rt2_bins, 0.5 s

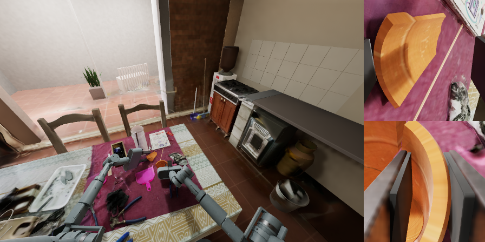R 570 103 84, 70 25 -67, 21 -97 -15, 18. L 683 278 46, 63 -52 -58, 46 -36 81, 60. Base. Camera 70 1 862, 80 1 -60, 1 -100 0

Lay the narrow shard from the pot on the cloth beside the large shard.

0 128 128 128 128 128 128 255 121 134 128 128 128 128 80 128 128 128
